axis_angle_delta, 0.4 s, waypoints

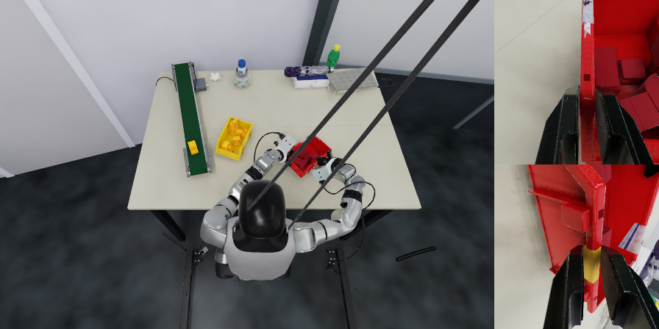R 365 -241 84, 57 45 -69, 54 44 72, 13. L 413 -134 78, 62 -59 -52, -71 -71 -3, 10. Camera -186 26 1049, 47 2 -88, 8 -100 2

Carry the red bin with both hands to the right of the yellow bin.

right position: -0.4 -0.3 -1.6; rotation: -0.07 0.87 -0.49 1.4; gripper: 0.0
left position: -0.4 -0.2 -1.5; rotation: 0.66 0.29 -0.69 1.1; gripper: 0.0
